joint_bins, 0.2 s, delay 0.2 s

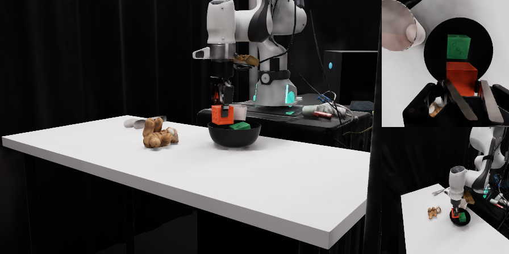R joints 15 16 -2 -137 -1 153 45, 485 118 109, 0 0 -100, 51 86 0, 48. Camera 1541 943 325, -73 -66 -19, -67 74 -1

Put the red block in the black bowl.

128 132 128 128 128 132 128 26
